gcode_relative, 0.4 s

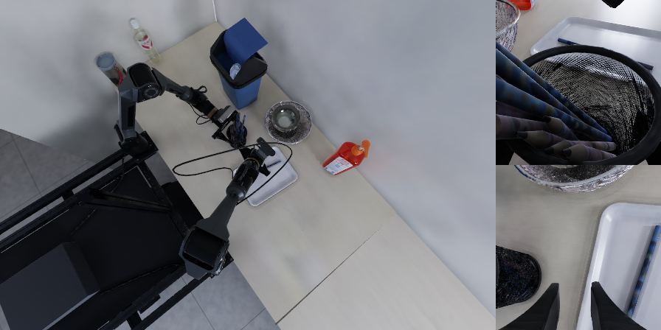R 377 -82 118, 48 33 -81, 14 -94 -30, 25. L 373 64 67, 23 -88 -41, -97 -26 0, 86. Camera 191 -265 911, 16 21 -97, 79 -61 0

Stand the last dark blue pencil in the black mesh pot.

T1 G91 G1 X9.2 Y-23.0 Z-21.2 A-5.5 B12.6 C-6.7 S26.0
T2 G91 G1 X0.0 Y0.0 Z0.0 A0.0 B0.0 C0.0 S69.7
